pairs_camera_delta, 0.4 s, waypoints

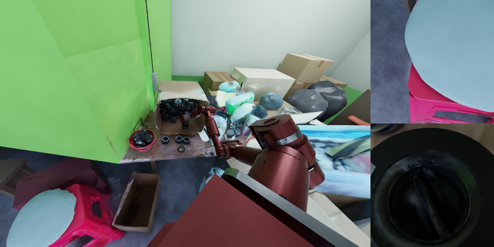R 0 -27 1014, -36 22 91, 89 -22 40, 60. L -720 503 423, -59 15 79, 68 -44 59, 74. Base. Head -47 43. Camera 739, 7 -75 -65

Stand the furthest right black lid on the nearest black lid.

R: position x=+0 y=+5 z=+6 rotation rx=-0.2 ry=+0.1 rz=-0.1 grip=-10 | L: position x=+0 y=+0 z=+0 | base forward=+0 left=+0 turn_left=+0.0
